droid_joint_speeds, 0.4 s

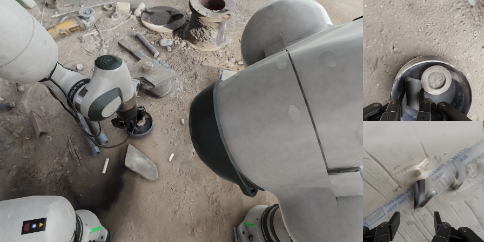R joints -93 -37 91 -152 59 135 -4, 390 -379 97, 0 0 -100, -74 -67 0, 56. L joints 9 14 -24 -152 20 164 -64, 387 167 33, 0 0 -100, 50 -87 0, 23. Camera -1 3 759, 49 -5 -87, -3 -100 4

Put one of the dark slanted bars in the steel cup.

[0.00, 0.00, 0.00, 0.00, 0.00, 0.00, 0.00, 0.37, -0.03, 0.03, 0.03, 0.01, 0.03, 0.02, -0.03, 1.00]
